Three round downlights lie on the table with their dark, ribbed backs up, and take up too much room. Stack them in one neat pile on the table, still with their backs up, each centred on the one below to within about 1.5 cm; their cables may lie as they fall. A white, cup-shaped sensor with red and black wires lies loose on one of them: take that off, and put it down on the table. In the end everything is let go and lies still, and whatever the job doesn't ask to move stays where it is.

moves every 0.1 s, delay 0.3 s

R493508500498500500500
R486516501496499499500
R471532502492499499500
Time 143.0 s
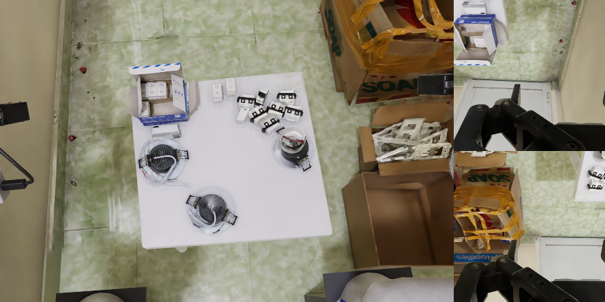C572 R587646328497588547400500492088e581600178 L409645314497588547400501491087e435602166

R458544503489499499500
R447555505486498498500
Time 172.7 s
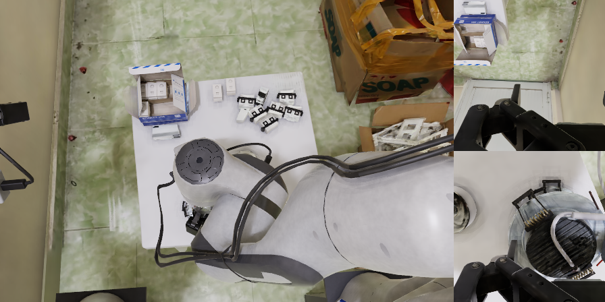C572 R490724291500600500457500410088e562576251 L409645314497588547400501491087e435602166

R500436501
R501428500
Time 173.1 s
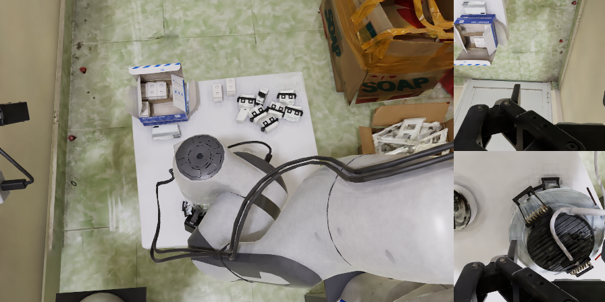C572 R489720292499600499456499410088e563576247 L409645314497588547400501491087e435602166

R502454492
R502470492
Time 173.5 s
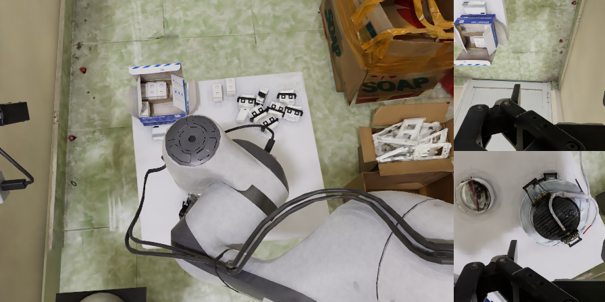C572 R489703293500600502456502410088e570574233 L409645314497588547400501491087e435602166

R500491493496499500500
R499492493496499500500
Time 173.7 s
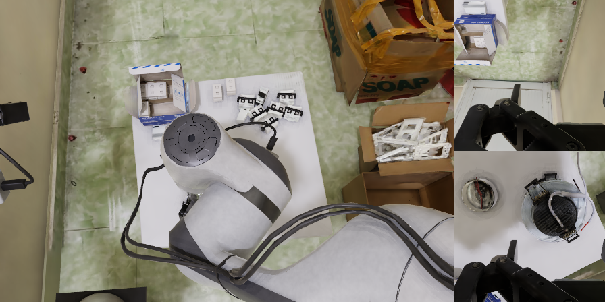C572 R489699293500600503456503410088e572574230 L409645314497588547400501491087e435602166

R498492492496499500500
R498492492497499500500
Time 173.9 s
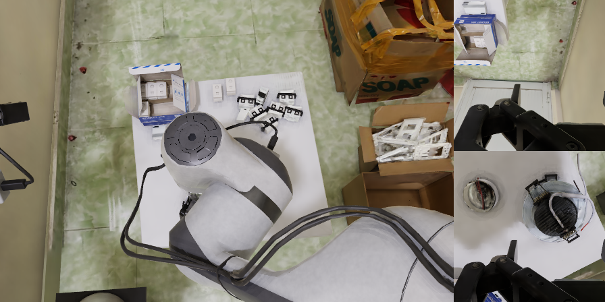C572 R490699293500600503456503410088e572574229 L409645314497588547400501491087e435602166

R497491492497499500500
R497491492497499500500
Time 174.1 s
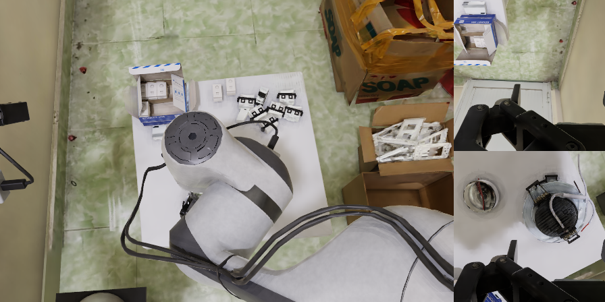C572 R490699293501600503456503410088e572574229 L409645314497588547400501491087e435602166

R497491493497499500500
R498491493497499500500
R498491493497499500500
R498491493497499500500
R498491493497499500500
R498491493497499500500
R498492494497500501500
R499494496
R500497498
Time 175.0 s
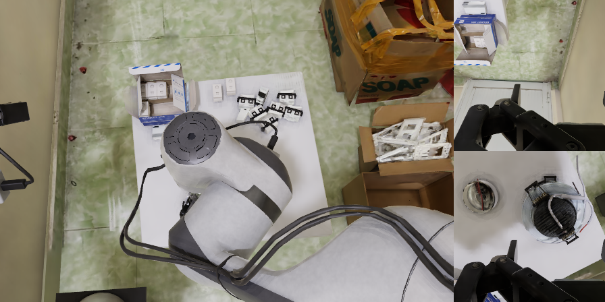C572 R490698293501600502456502410088e572574229 L409645314497588547400501491087e435602166

hold
hold
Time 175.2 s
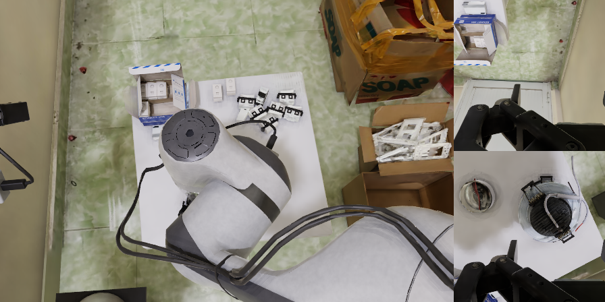C572 R489697292500600501456501410088e573574229 L409645314497588547400501491087e435602166

hold
hold
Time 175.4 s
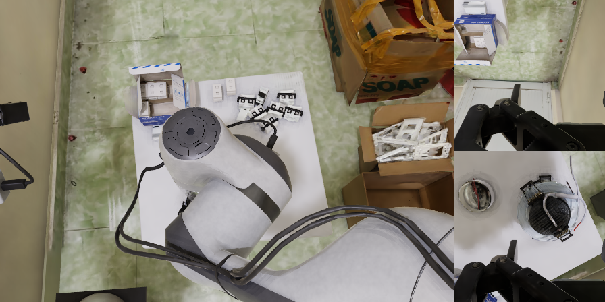C572 R489697292500600500456500410088e573574229 L409645314497588547400501491087e435602166

hold
hold
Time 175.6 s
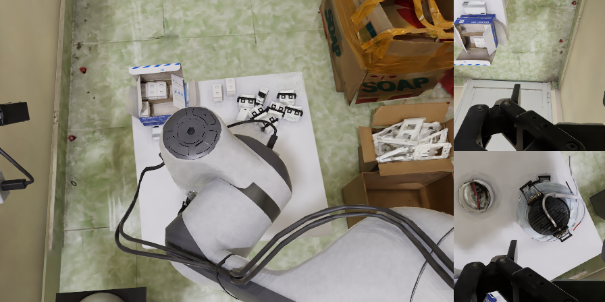C572 R489697292500600500456500410088e573574229 L409645314497588547400501491087e435602166

done
